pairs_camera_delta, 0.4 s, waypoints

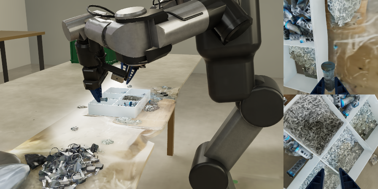R -69 -58 1326, -28 95 -14, -77 -31 -56, 19. L -153 13 1139, 11 81 58, -23 58 -78, 11. Camera 401, 0 -96 -27

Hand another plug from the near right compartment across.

R: position x=+26 y=+7 z=+16 rotation rx=+7.6 ry=+24.7 rz=-5.7 grip=-1 | L: position x=-22 y=+46 z=-81 rotation rx=-15.3 ry=-1.8 rz=+4.6 grip=-11
